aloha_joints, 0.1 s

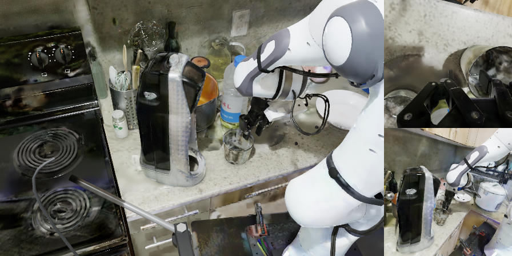R joints 4 -5 1 -153 15 146 -29, 405 58 84, -3 14 -99, -36 92 14, 48. Camera -357 369 888, 71 -10 -70, -14 -99 1
[0.076, -0.082, 0.021, -2.669, 0.257, 2.553, -0.503, 0.54]

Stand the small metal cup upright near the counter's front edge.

[0.080, -0.031, 0.028, -2.669, 0.277, 2.596, -0.502, 0.54]
